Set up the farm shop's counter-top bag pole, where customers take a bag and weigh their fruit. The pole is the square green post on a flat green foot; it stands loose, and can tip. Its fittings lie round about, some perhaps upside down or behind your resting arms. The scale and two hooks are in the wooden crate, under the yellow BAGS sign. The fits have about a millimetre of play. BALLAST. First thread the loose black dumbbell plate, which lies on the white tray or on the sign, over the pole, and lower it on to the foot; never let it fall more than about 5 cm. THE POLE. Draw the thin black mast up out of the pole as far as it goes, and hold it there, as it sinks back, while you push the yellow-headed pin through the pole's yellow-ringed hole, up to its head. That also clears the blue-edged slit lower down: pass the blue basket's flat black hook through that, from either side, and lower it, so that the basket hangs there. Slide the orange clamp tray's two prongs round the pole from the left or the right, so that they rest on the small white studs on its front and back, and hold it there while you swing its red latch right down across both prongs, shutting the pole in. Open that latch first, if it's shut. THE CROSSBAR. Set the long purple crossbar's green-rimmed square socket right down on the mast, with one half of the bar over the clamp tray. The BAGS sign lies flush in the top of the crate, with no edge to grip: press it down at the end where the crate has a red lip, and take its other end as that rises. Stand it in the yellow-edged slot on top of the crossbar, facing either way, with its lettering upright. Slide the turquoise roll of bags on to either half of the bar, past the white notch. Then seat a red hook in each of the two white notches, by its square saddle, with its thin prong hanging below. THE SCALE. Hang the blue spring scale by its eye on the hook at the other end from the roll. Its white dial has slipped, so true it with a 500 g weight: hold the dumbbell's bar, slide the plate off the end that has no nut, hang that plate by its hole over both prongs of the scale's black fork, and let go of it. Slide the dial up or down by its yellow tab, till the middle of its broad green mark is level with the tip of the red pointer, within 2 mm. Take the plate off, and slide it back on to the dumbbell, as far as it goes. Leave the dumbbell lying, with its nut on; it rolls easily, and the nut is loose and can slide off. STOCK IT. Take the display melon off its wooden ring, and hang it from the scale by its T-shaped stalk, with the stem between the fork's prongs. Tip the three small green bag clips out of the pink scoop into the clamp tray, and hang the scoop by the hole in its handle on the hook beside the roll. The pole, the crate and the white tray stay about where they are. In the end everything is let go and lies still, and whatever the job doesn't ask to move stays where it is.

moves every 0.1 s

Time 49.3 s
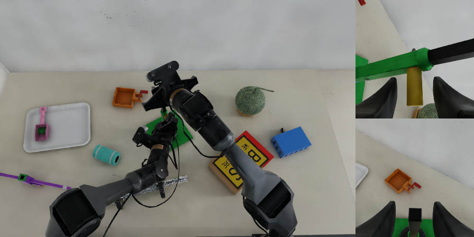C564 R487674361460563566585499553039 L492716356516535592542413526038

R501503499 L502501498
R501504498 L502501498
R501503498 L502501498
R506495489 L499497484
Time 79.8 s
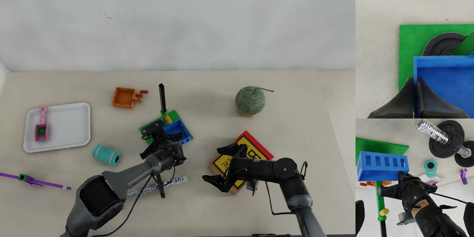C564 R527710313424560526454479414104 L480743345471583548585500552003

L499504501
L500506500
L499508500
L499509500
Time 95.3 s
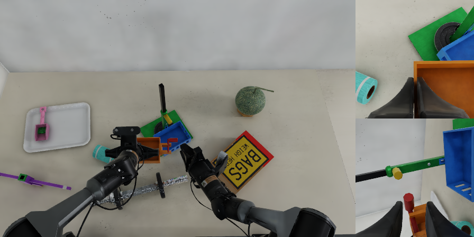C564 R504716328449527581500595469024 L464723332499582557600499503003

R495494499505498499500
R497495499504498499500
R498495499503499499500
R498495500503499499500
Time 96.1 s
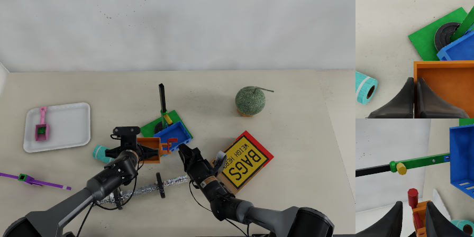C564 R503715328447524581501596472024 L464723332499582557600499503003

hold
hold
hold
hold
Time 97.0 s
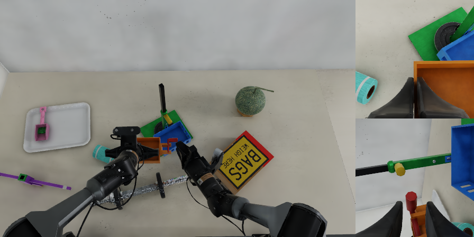C564 R501716331447524581502596473024 L464723332499582557600499503003

R495501513
R495501513
R495501511
R496501509
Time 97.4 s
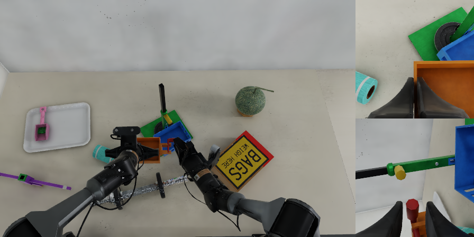C564 R499717334447524582502596474024 L464723332499582557600499503003

R497501508
R498501507
R498501508
R498502508
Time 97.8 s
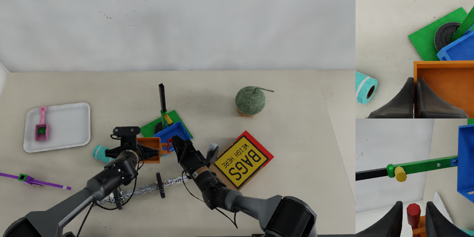C564 R498717336447523582502597474024 L464723332499582557600499503003

R498502505
R499502503
R500501502499501500485
R501501502499501500485
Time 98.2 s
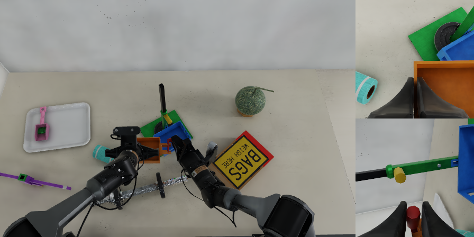C564 R497717337447523582502597474015 L464723332499582557600499503003

R501501502499501500493
hold
hold
hold
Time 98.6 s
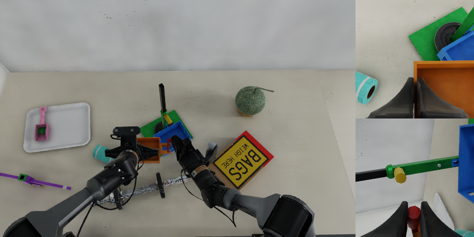C564 R497717337447523582502596474013 L464723332499582557600499503003

R501501501499500500506
hold
hold
hold
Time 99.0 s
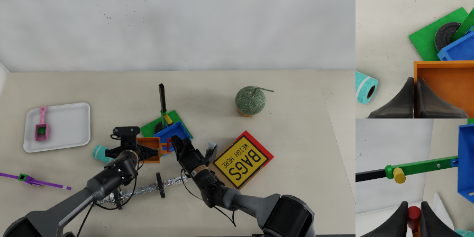C564 R497717337447524582502596473013 L464723332499582557600499503003

R500495498
R500490496
R500487494
R499483493
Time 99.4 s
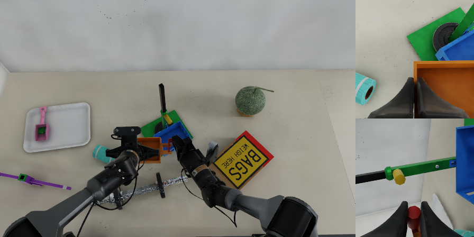C564 R498717336449526582502596471013 L465723333500582558600499502003

R498480493 L498500500
R497477492 L497500500
R497478491 L497500500
R497478491 L497500500
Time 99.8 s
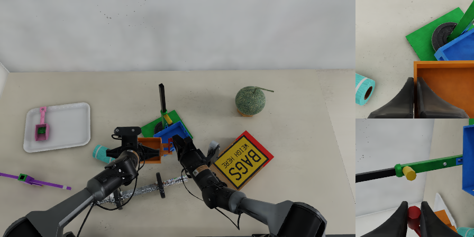C564 R498712335449526582502596471013 L465723332500582558600499502003

R497483493
R497487495
R497489497503498501500
R497490497503498501500
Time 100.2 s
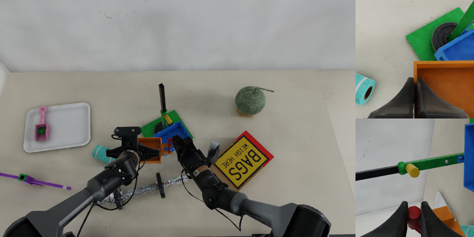C564 R498711334449527582502595470013 L465723332500582558600499502003

R497490497503498501500
R497492497
R498494498
R499495499
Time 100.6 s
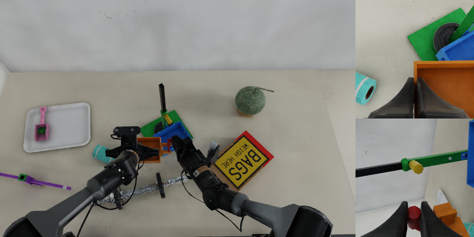C564 R498709333447526581502596471013 L465723333499582558600499503003

R500496500
R500497500
hold
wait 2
R500498495
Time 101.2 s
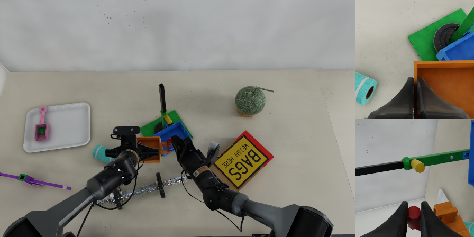C564 R497709333447525581503596472013 L464722333499582558600499504003

R501498490
R501498487
R501500486
R501501486
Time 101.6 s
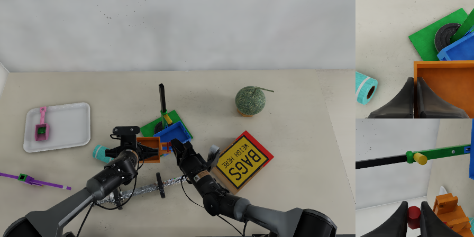C564 R497707329447523581502596474014 L464723333499582557600499503003

R501501487
R501502489
R501502490
R501501490
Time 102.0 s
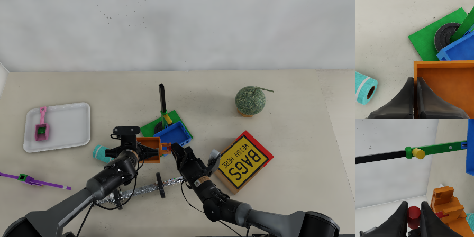C564 R498707326447524581502596473014 L464722333499582557600499503003

R501501490
R501501492
R500500494
R500500497
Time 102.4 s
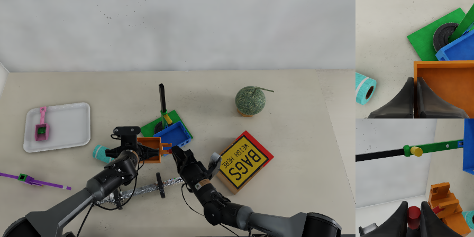C564 R498707324447524582502596473014 L465722332500582558600499503003

R500500498
R499500498
R499500498
hold
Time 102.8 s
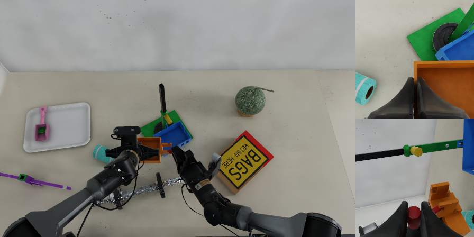C564 R498707323447524582502596473014 L465722332500582558600499502003

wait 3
R500503502500501499500
R501505504
R501505504500501499514
R501505503500501499510
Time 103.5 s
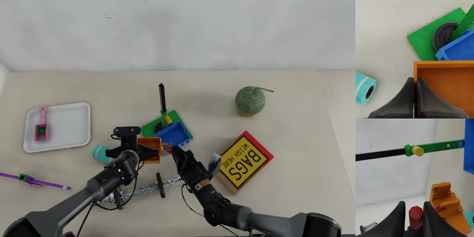C564 R498707324447523582502597474022 L465723332499582557600499503003

R501506503499501499505
R501508503
R501508503
R501508503
R506505492
R510502481
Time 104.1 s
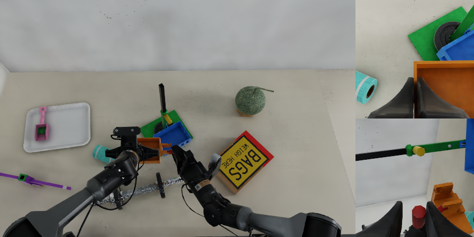C564 R498706322447523582502597474025 L464723332499582557600499503003

R516500474
R521499472
R505502492494498498500 L492502505500493500498
R487505510491495497500 L482506510500486499498
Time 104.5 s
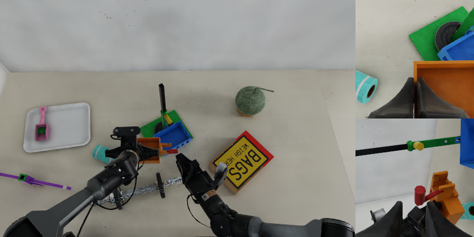C564 R501704317447524581502596472025 L463724333497582557600500506003

R481507515491494497500 L481506510500485499498
R477508520490491495500 L479505514501482500498
R476510526488489494500 L479506518501479501498
R481511532487489492500 L479507521501476501498
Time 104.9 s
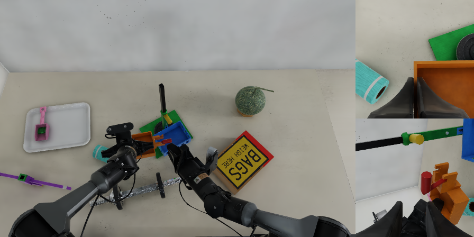C564 R494704325441534574508593464024 L457727337485582555597501525003

R487512533486489491500 L480507521501474501498
R500514534485491489500 L489507520501476499498
R509516534485492488500 L497508520501477498498
R519517531486493487500 L506504517502485498498
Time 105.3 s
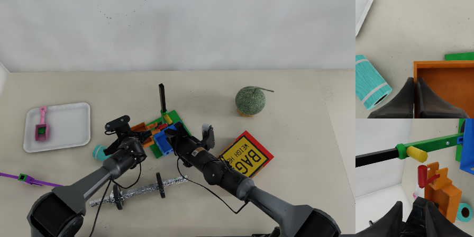C564 R493706338440549563520586453024 L454731343472583549588501548003

R523517526486495488500 L511499513502492498498
R524516521487496489500 L513496509501497499498
R522516516489498491500 L512495507
R518515512491499493500 L513495506502501497498
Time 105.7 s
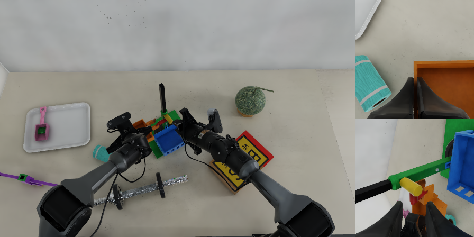C564 R500710346444561555531578446024 L453732345466582546584505554003

R514514509492499494500 L514495505503502496498
R512512507493500495500 L513494504503501496498
R510510505494500497500 L513494504503501496498
R509510504494500497500 L512494504503501496498
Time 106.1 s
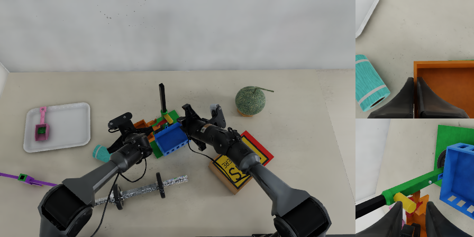C564 R503712349447566553535574443024 L454732345466582546585505553003

R508509504495500498500 L511494504503501496498
R508509503495500498500 L508494504502500496498
R508509503495500497500 L507494504502500496498
R506507502495500498500 L506495503502500497498
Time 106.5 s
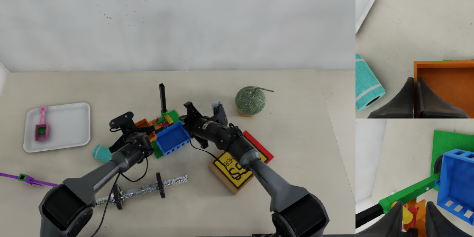C564 R505713351448569551537572441024 L456731346469582547585502553003

R505506500496500499500 L503497502
R504506498496500499500 L497499499
R503505498496500500500 L496499499
R502505498497500500500 L496499499
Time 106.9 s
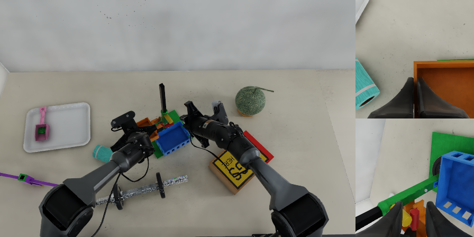C564 R505713351449569551538571441024 L457731346470582548585501552002

R502505498497500500500 L496499499
R501504498 L496499499
R501503498 L496500499
R500502499 L497500499
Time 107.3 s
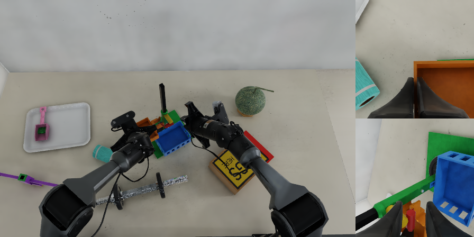C564 R506714351449571549538570439024 L457731346470582548585501552002

L497500499
L498500498
L498500499
hold
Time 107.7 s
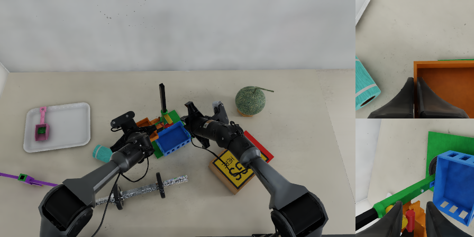C564 R506715351449571549538570439024 L457731346470582548585501552002

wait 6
L500499501
L500497502
L500498502
L501498503
L501498503
L501498502
L502498502
L502498502
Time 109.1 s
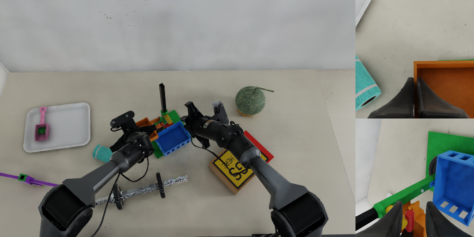C564 R506715351449571549538570439024 L457731346469582548585501552002

L501498502
L501499502
L501499502
hold
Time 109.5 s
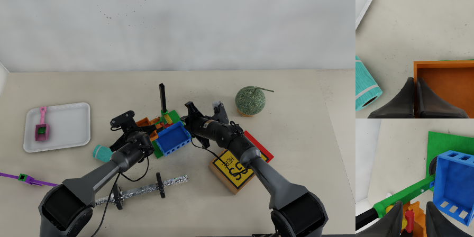C564 R506715351449571549538570439024 L457730346469582548585502552002

L503500501501499498498
L506501501502498498498
L507501502502498498498
L507500502502498498498
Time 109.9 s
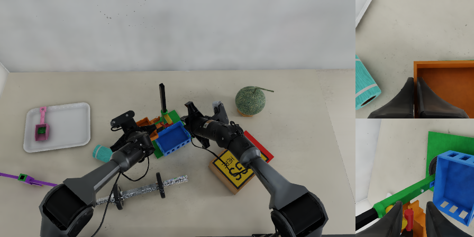C564 R506715351449571549538570439024 L457731346469582547585501553002

L507499503
L508499504
L510499505
L511499505
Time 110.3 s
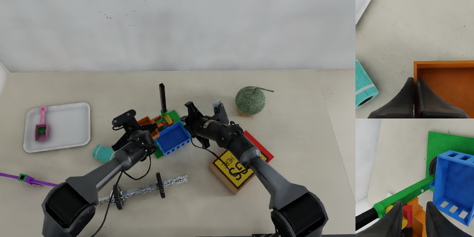C564 R506715351449571549538570439024 L458731347468582547584502554002

L510499504
L512499505
L514500506
L513500505
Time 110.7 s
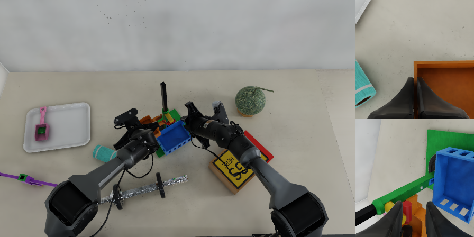C564 R506715351449571549538570439024 L459730348467582547584502555002

L514500505501502498498
L515500505
L514500505501502498498
L514500505501502498498
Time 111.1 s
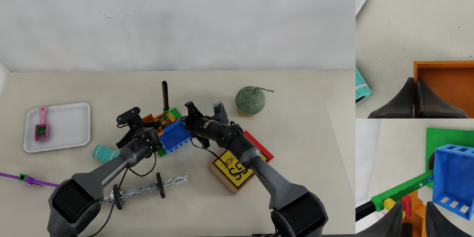C564 R506715351449571549538570439024 L461731349468582547584502555002

L514499506
L512499505
L500500500500500500498
L500500500
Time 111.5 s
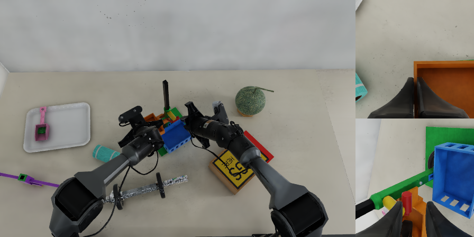C564 R506715351449571549538570439024 L462731350468582546584502555002

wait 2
L502498500
L502496499
L496497498
L492498497501501499498
L493498496
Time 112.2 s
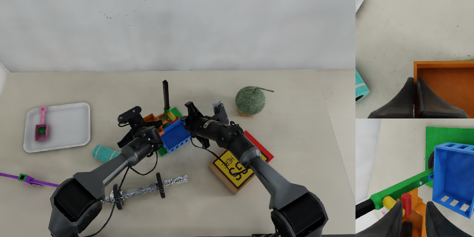C564 R506715351449571549538570439024 L462731350468583546584502555002

L492498496
L491498495501502500498
L490498495
L489498496
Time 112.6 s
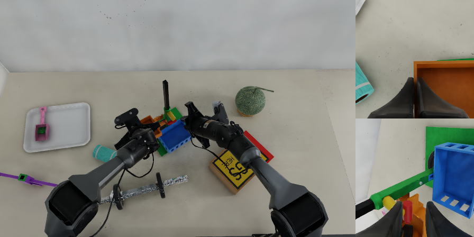C564 R506715351449571549538570439024 L460731348469583546584501554002

L490498496502502500498
L489498496502502500498
L491498497
L494499499
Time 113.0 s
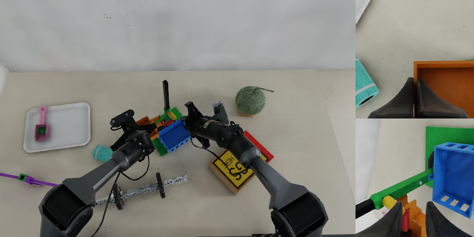C564 R506715351449571549538570439024 L457730347470583548584499554002

L496501499
L497504498500503502498
L496506497498503504498
L496507496498503504498
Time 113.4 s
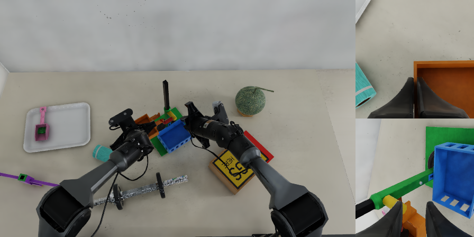C564 R506715351449571549538570439024 L457728347471582550584496554003

L496507496498503504498
L497506497498502503498
L499504498
L500502499
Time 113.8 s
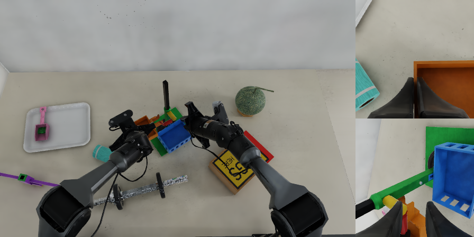C564 R506715351449571549538570439024 L456729347471582549585498553003

L499502499
L499502499
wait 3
L502501500
L503502499
L504502499
L505502500499499500498
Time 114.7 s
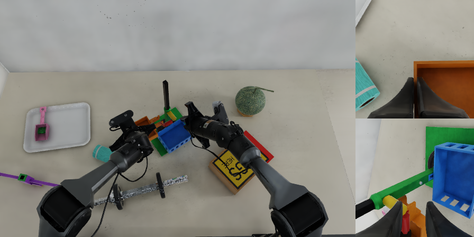C564 R506715351449571549538570439024 L457730347470582549585499553003

L506501500
L506500500
L505499500500498500498
L505499500
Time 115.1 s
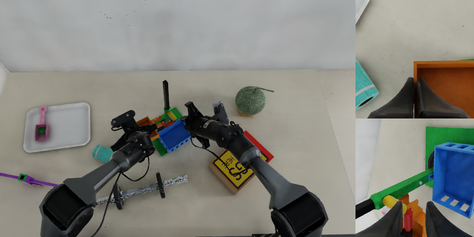C564 R506715351449571549538570439024 L458731347470582548585500553003

L506500500500497499498
L506499500500497499498
L506499500501497499498
L506499500501497498498
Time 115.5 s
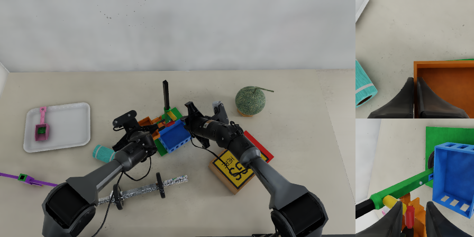C564 R506715351449571549538570439024 L458731347469582548584501554003

L507499500501497498498
L507498501501497498498
L507498501500497499498
L506498501500497499498
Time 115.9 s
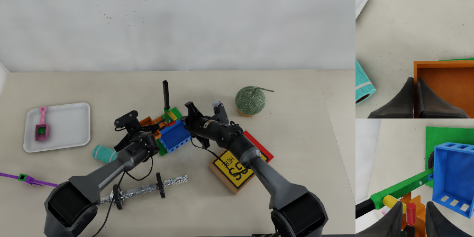C564 R506715351449571549538570439024 L459731347468582548584501555003

L507498501501497498498
L507498500501497498498
L505498499500497498498
L504498499500497498498
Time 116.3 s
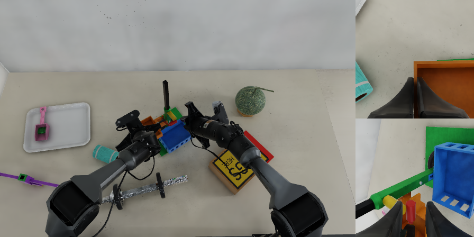C564 R506715351449571549538570439024 L460731347468582548583501555003

L503498499500497498498
L503499499
L503499499
L503499500
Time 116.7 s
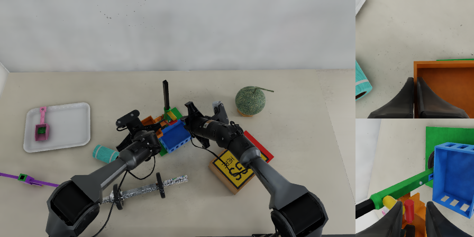C564 R506715351449571549538570439024 L461731347467582547582500557003

L502499500
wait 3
L500498501
L498497502
L498497503
L498496503
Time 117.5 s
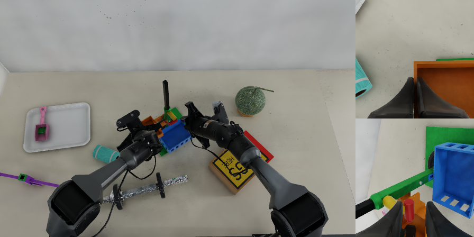C564 R506715351449571549538570439024 L461731347467582546582500557003

L498496503
L499497503
L499497503
L499497502
L499497503
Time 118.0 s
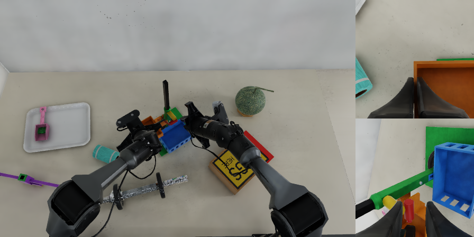C564 R506715351449571549538570439024 L461731347467582546582501557003

L499497503
L500497502
L500498501
L500498501
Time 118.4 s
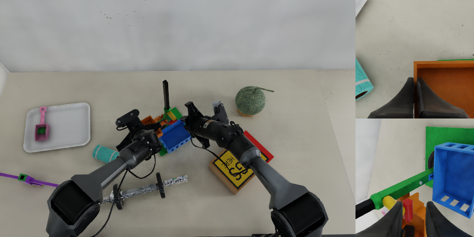C564 R506715351449571549538570439024 L460731347467582546582501557003

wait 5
L501498501
L502498501
L504498502
L506498503
L508498504
L509499505
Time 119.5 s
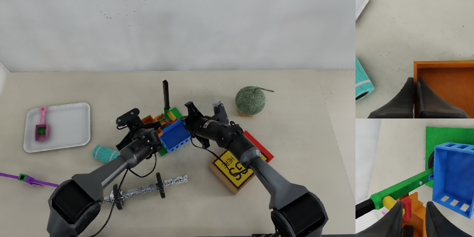C564 R506715351449571549538570439024 L461730348466582545582502557003

L510499506
L512499506
L511499505
L511499505
